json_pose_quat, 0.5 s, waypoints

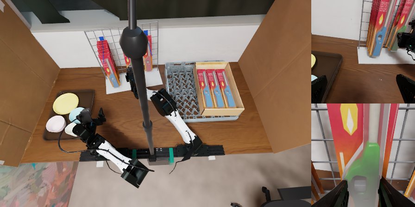R 583 137 154, 98 18 0, 18 -98 0, 36. L 223 337 200, 99 6 -13, 7 -99 12, 91. Camera -186 -19 976, 49 -1 -87, -4 -100 -1
{"right": {"position": [0.583, 0.137, 0.154], "rotation": [0.065, -0.705, -0.063, -0.703], "gripper": 0.036}, "left": {"position": [0.223, 0.337, 0.200], "rotation": [0.021, 0.750, 0.067, 0.658], "gripper": 0.091}}

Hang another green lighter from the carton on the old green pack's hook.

{"right": {"position": [0.596, 0.138, 0.156], "rotation": [0.061, -0.702, -0.061, -0.707], "gripper": 0.000}, "left": {"rotation": [0.022, 0.750, 0.067, 0.658]}}
